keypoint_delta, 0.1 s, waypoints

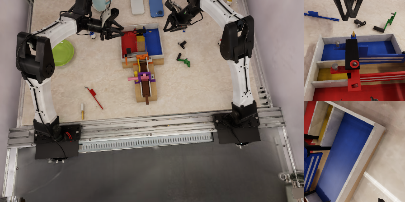R 77 833 597, -64 76 -12, 66 62 42, 46. L -144 806 568, 91 42 5, 11 -12 -99, 31. Camera 912, 0 96 28, 100 0 0

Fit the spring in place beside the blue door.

R511501502508518514535515482 L499505501501500495499503504
